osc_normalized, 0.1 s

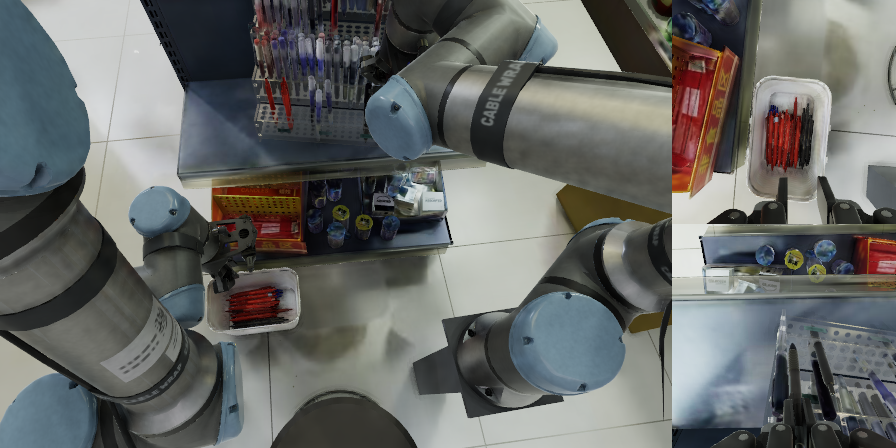R 474 -192 727, 33 -2 -94, 6 100 0, 9. L 261 164 468, 2 -9 -100, -100 -6 -2, 24. Camera -21 -15 1250, 41 -6 -91, -15 -99 0

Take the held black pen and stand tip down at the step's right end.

[-0.001, 0.000, -0.050, 0.000, 0.000, 0.000, 1.00, 0.000, 0.000, 0.000, 0.000, 0.000, 0.000, 0.44]
